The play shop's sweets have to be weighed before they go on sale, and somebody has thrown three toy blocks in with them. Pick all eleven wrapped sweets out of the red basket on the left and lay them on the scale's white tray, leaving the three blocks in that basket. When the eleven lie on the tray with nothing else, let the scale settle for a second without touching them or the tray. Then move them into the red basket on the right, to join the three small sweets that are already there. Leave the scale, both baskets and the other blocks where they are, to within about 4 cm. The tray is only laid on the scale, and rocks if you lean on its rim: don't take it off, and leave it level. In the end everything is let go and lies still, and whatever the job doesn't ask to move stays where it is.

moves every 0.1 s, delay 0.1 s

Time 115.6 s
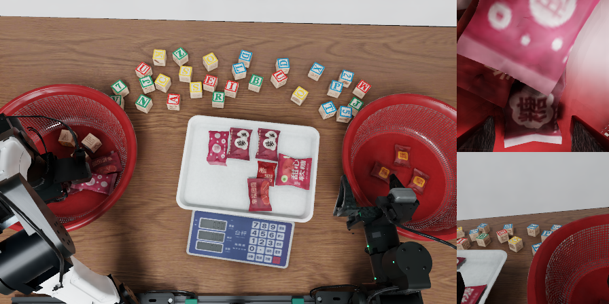C569 R579682307494506600599509506100 L411724309500600500536500407053

L505511491498498497494
L504510491498498497494
L504510491498498497487
L504510491498498497487
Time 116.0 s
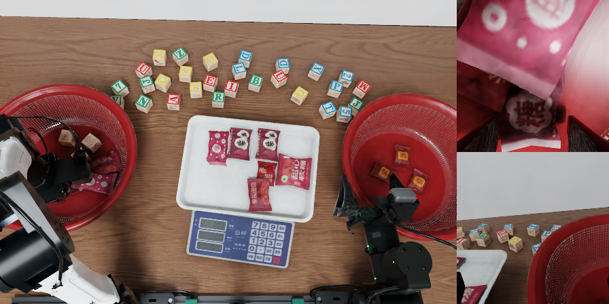C569 R579682307494506600599509506100 L412725309500600499536499407046

L504510491498498497487
L504509493499498497487
L503506495499499498487
L503505495499499498487
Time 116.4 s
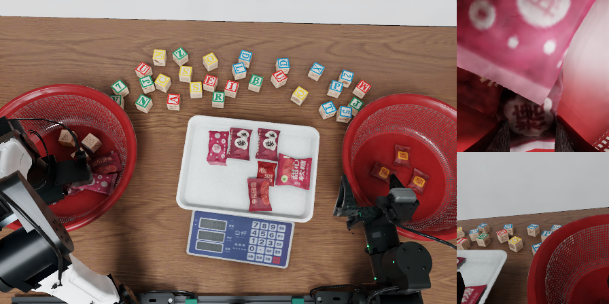C569 R579682307494506600599509506100 L412726308501600499537498407031

L503505495499499498494
L504505495499499498494
L503505495499499498494
L503505495498499498504
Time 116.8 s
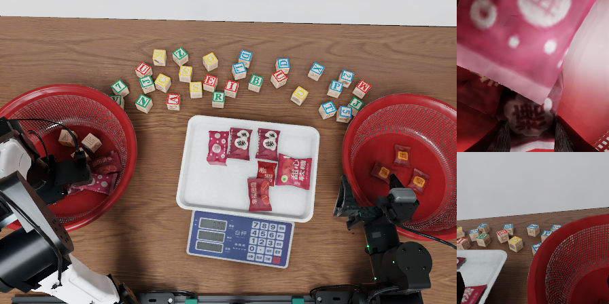C569 R579682307494506600599509506100 L412726308501600499537499407031

L503505495
L503505495
L503505495
L503505495
L503505495
L503505495
L490495499502500501508
L477485503505500503500
L468469506510500507500
L463454510513500511500
L478430518513492509500
